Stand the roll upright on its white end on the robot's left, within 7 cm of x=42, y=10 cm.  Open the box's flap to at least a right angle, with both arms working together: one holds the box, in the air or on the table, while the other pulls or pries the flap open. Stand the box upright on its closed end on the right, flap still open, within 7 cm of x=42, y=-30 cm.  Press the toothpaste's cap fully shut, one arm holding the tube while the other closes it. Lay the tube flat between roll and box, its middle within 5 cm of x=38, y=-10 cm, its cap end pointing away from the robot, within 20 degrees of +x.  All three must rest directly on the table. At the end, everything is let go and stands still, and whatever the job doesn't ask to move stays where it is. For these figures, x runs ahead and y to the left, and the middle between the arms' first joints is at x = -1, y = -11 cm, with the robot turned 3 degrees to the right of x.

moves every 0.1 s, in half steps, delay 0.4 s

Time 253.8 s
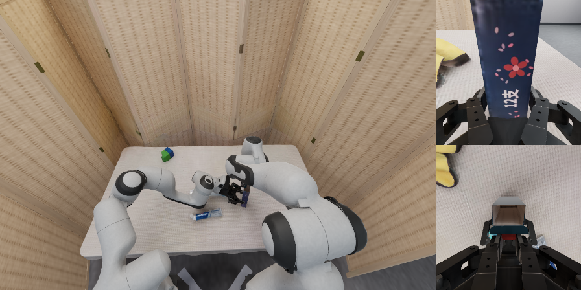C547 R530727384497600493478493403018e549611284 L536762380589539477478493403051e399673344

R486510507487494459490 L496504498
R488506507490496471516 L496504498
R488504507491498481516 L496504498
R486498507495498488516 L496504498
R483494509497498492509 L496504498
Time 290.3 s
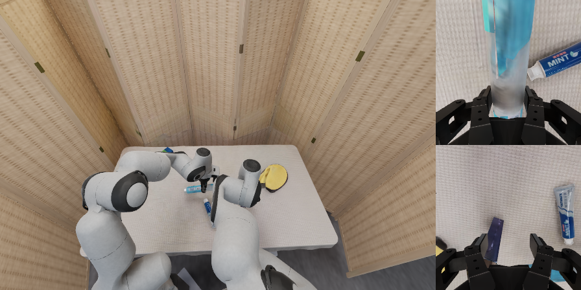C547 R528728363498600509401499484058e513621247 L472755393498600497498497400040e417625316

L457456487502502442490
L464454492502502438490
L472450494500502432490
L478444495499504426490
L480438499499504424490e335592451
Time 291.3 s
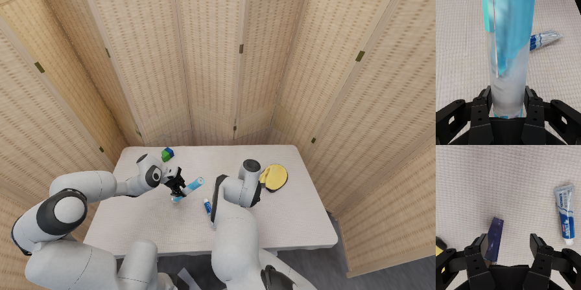C547 R528728363498600509401499484058e513621247 L446745381556583491492494400040e380628294

L463440516505500430490
L467450518504500436490
L477468521506498446490
L482482523505498456490
L490482523506498466490
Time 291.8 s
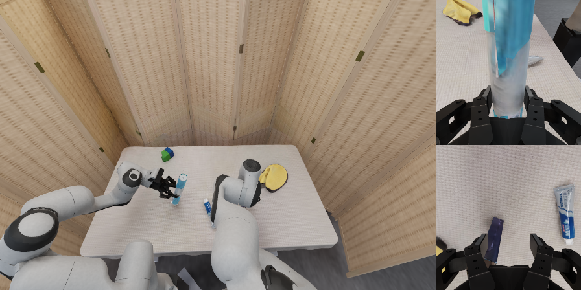C547 R528728363498600509401499484058e513621247 L438738377581557488489495401040e361642284

L496486524506498474490
L498488526505500480490
L498490526507500484490
L498494526507500486490
L498498526507500486490
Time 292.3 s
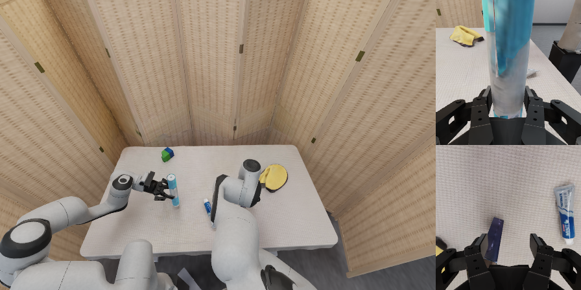C547 R528728363498600509401499484058e513621247 L433739375591539488489496401040e353655281

L498500526507500486490
L498496526507500486490e493524520
L500492528507500486490e493524516
L500486528505498486490
L500482528505498486490
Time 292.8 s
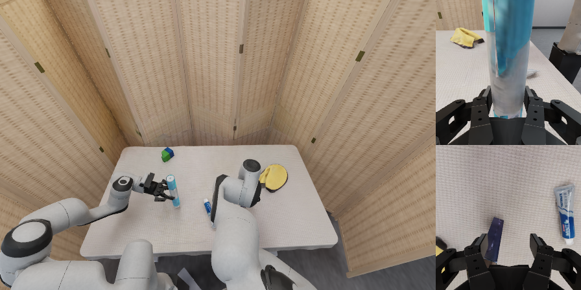C547 R528728363498600509401499484058e513621247 L433741375592536488489497401040e352657281

L500480528505498486490
L500480528505498486490
L500482524505498488490
L501488518503500492490
L501494508
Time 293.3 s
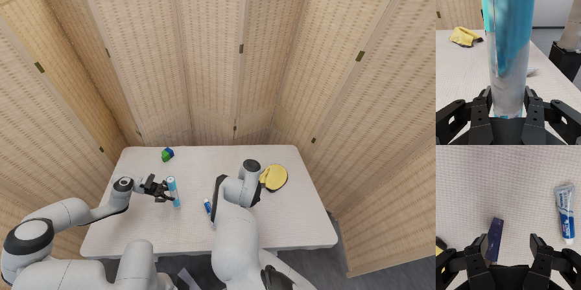C547 R528728363498600509401499484058e513621247 L433743375592536488488497401040e352658283

hold
hold
L498500496
L498500496
L498498496
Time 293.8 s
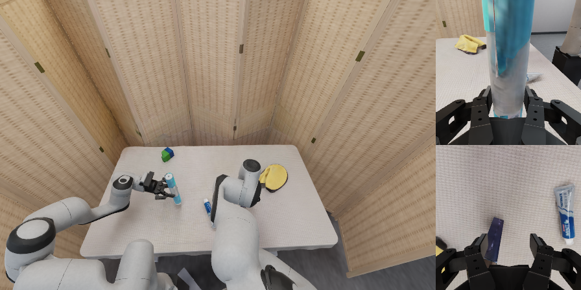C547 R528728363498600509401499484058e513621247 L433740379594531489489500401040e351660284

L498500496
L498500496
L498500496
L498500496
L498500496
L498508496
L498516496
L498520496
L498524498
L500524498
L502522500
L504518502
L504514502
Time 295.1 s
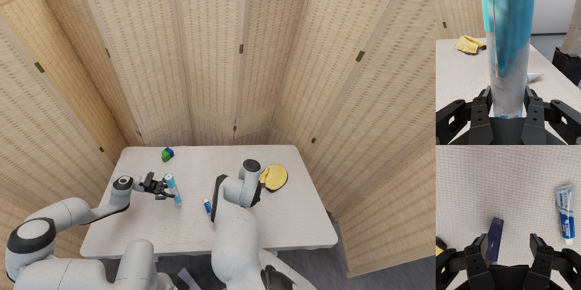C547 R528728363498600509401499484058e513621247 L433741379595530489489499401040e350661284

L504512504
L504512504
L504512504502500502536
L502510504502500502536
L500508504502500502536
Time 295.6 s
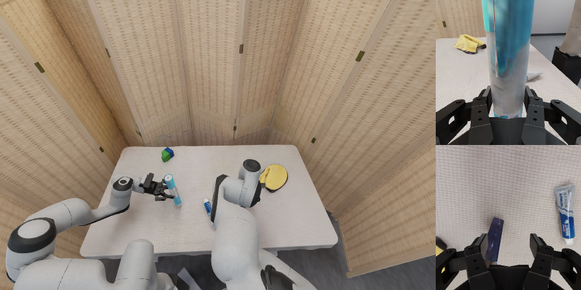C547 R528728363498600509401499484058e513621247 L433742378595530489489499401040e350661284

L498506502502500502527
L496506502502500502515
L496504500
L496504500
L498504500
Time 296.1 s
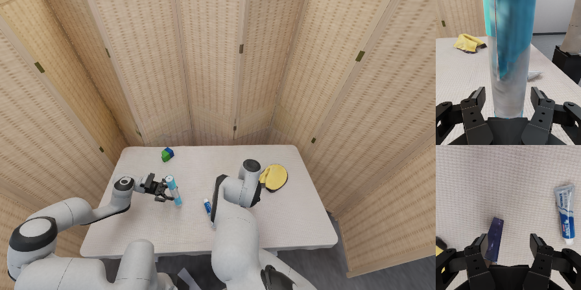C547 R528728363498600509401499484058e513621247 L434743378595531489488500401068e350661285

hold
hold
hold
hold
hold
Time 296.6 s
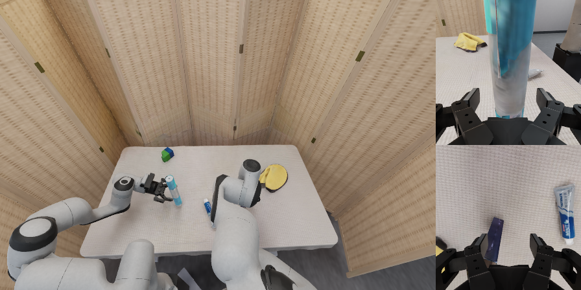C547 R528728363498600509401499484058e513621247 L433744379594532489488500401076e351661285

L480486503
L458474505
L441464506
L436458502
L442458498
L460466493
L470470492
L477472490
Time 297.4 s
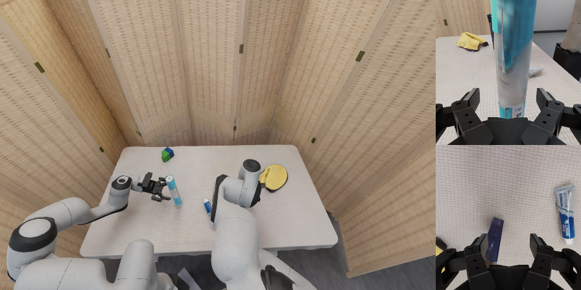C547 R528728363498600509401499484058e513621247 L430743380594532490489501401076e350661285

L479472491
L477472490
L477474488
L477474488
L477474488
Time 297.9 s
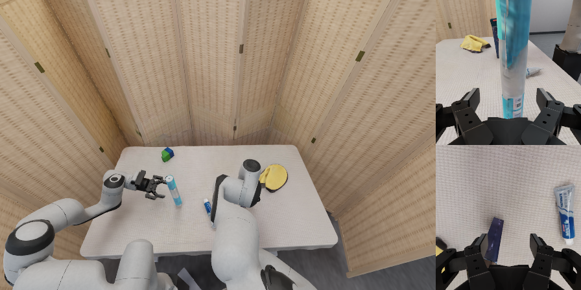C547 R528728363498600509401499484058e513621247 L422739381595531491490502401076e350661283

L481476487
L485478487494502502500
L491480485494502502500e510474495
L495482486494502502500e510474495
L495482486
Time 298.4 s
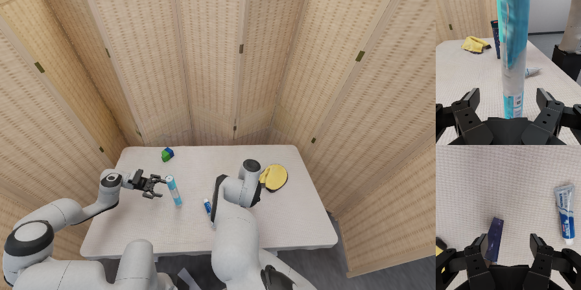C547 R528728363498600509401499484058e513621248 L418737382595531491489502401076e350661282

L495484488
L497484490
L498486494
L500488498
L504492500
